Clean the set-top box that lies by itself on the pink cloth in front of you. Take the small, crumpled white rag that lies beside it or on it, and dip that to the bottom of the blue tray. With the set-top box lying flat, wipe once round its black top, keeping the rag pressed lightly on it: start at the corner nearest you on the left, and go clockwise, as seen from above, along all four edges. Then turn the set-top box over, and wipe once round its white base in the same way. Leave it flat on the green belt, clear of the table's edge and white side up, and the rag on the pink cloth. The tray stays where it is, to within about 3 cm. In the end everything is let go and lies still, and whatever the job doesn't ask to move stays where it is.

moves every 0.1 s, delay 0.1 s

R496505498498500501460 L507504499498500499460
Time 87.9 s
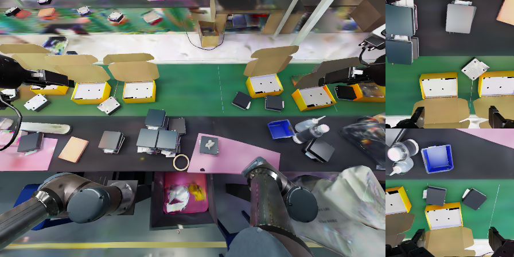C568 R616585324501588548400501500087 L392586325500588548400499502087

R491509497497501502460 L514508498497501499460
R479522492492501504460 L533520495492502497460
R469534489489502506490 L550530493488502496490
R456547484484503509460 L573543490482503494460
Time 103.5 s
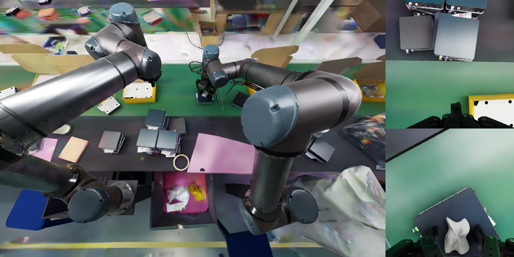C568 R523683386500600500411500547054 L449638368500600499400500500000

R500501500
hold
R500501500
R500502500
R500502500
R500502500
R500502500
R500502500
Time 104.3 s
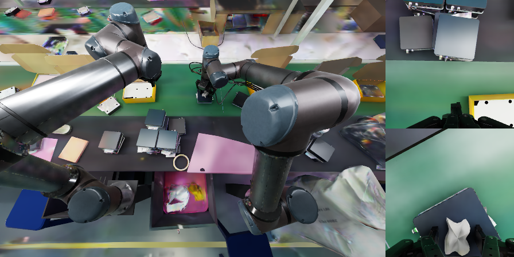C568 R523684386500600500411500546054 L449638369500600500400500500000

R500500500
hold
R500499499
R500498499
R500497498
R500497498
R501496498
R500495499
R500495500
R500495500
R500496501
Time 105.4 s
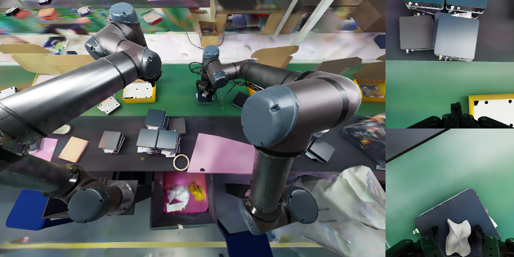C568 R523684386500600499411500546054 L449638369500600500400500500000

R500496501
R500496501
R500497501
R500498501
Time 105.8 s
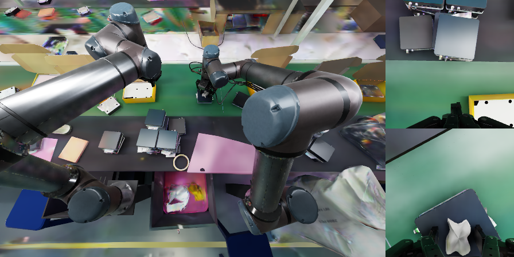C568 R523683386500600499411500546054 L449638369500600500400500500000

hold
hold
hold
hold
R500501499500500500460
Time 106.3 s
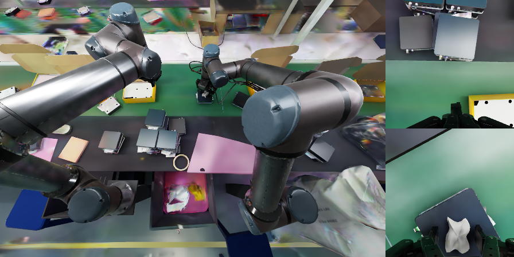C568 R523682386500600500411500546054 L449638369500600500400500500000

R500501499500500500460
R500501499500500500460
hold
R500501499500500500463
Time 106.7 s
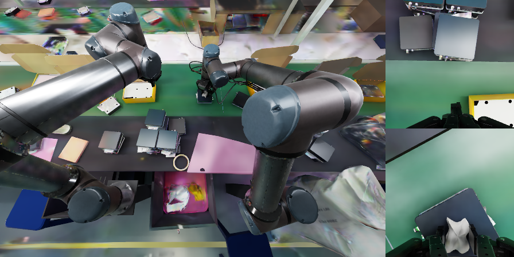C568 R523682386500600500411500546029 L449638369500600500400500500000

R499501499500500500471
R499501499500500500471
R499501499500500500471
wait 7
R500500499
R503493497
R506487495
R521477486499497500490
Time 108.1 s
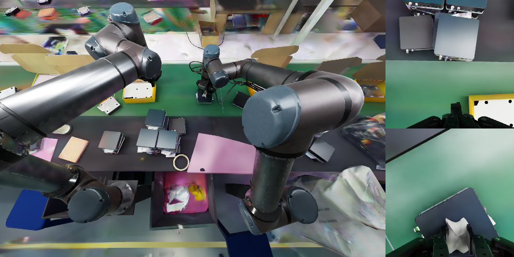C568 R523682386500600500411500547029 L449638369500600500400500500000

R535469478500494500490
R556471465500489500490
R572476454500484500490
R585482445500480500490
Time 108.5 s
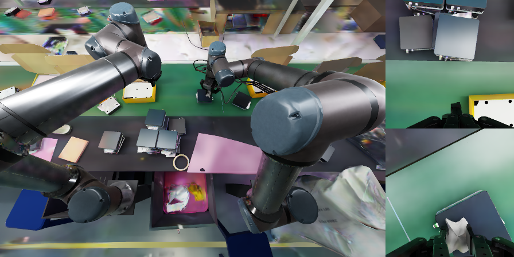C568 R532675380500600500409500541029 L449638369500600500400500500000

R594486440500478500490
R598488436500476500490
R600489435500476500490
R601490434500475500490
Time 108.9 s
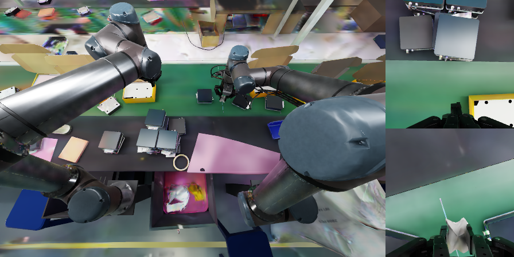C568 R555672366500600499403500524029 L449638369500600500400500500000

R601490434500475500490
R601490434500475500490
R601491433500476500490
R601492433500477500490
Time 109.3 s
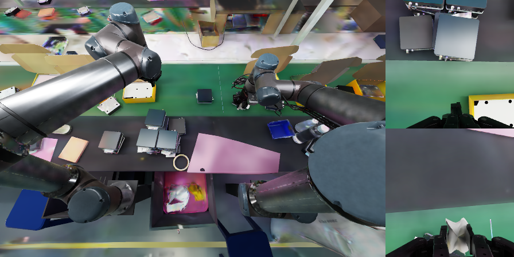C568 R580669350500600499400500503029 L449638369500600500400500500000

R602493432500479500490
R603496432500484500490
R604499431500488500490
R598502435500492500490
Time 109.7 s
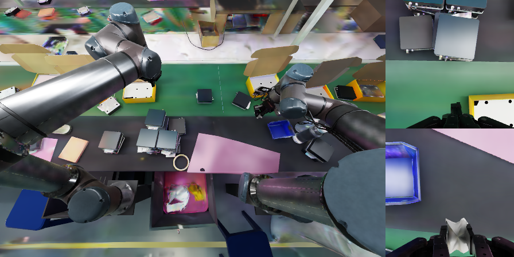C568 R604668334500600500401500487029 L449638369500600500400500500000

R591504439500496500490
R573504450
R556503461
R537502474
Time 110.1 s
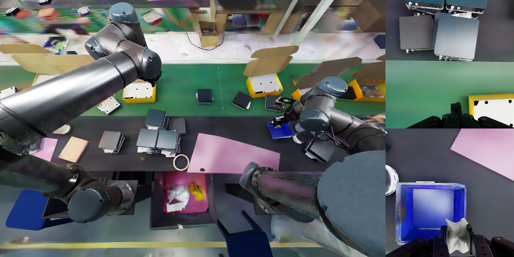C568 R625668320500600500401499483029 L449638369500600500400500500000

R522501485
R512500492
R506500496
R503500498
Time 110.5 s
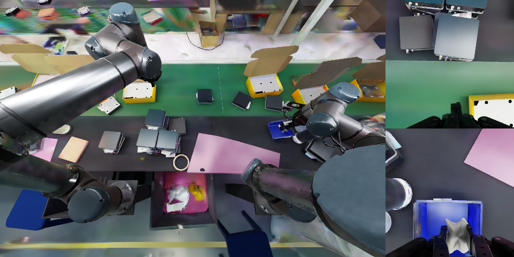C568 R630669316500600500401499483028 L449638369500600500400500500000

hold
hold
hold
hold
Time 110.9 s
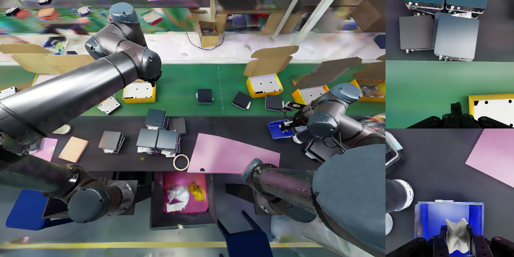C568 R631669316500600500401500483028 L449638369500600500400500500000

hold
R499504504
R498508507500501500490
R498521507
R498532506
R498541504
R499548502
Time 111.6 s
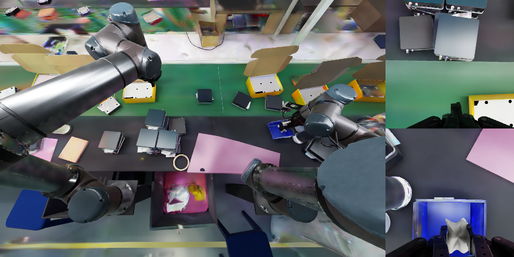C568 R630674318500600500401500484028 L449638369500600500400500500000

R499543501
R499537500
R499526500
R499516500
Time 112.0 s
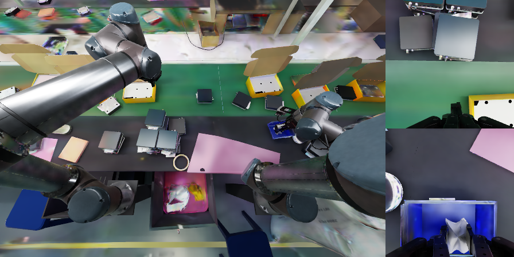C568 R630684318500600500401500484028 L449638369500600500400500500000

R499509500
R499505500
R499502500
hold
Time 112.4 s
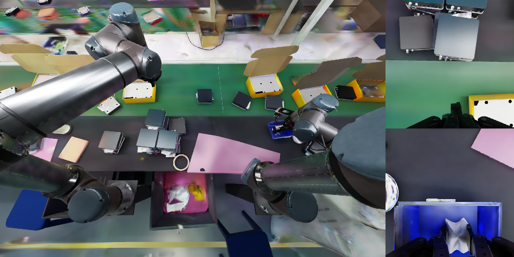C568 R630686318500600500401500484028 L449638369500600500400500500000

R499501500
R499502500
R500502500
R500502500
R500502500
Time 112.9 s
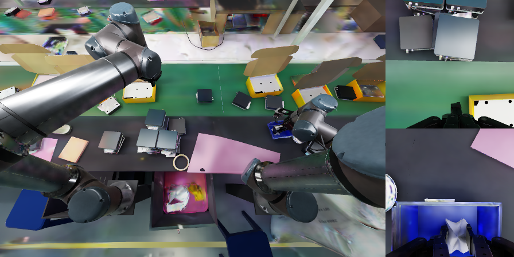C568 R630686318500600500401500484028 L449638369500600500400500500000

R500502500
R500502500
R500502500
R500502500
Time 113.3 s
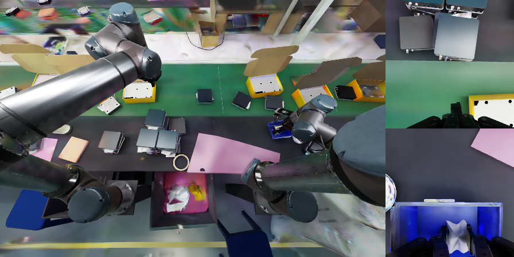C568 R630687318500600499401500484028 L449638369500600500400500500000

R500502500
R500502500
R500500500
hold
